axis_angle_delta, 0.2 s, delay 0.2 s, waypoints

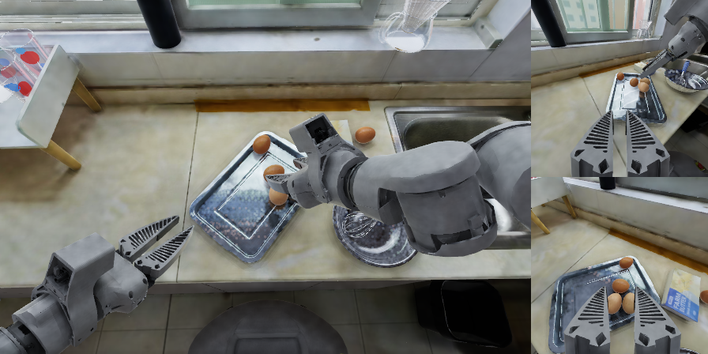R 576 -42 87, 51 32 -80, 53 -85 0, 62. L 459 164 87, 69 -45 -57, -55 -84 0, 29. Base. Camera 322 4 560, 46 -1 -89, -2 -100 0

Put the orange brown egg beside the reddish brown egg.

right position: 1.1 0.5 -1.7; rotation: -0.02 0.88 0.47 0.2; gripper: 6.7
left position: 0.1 0.1 0.1; rotation: 0.25 -0.88 -0.41 0.1; gripper: 3.0
base: 0.0 0.0 0.0
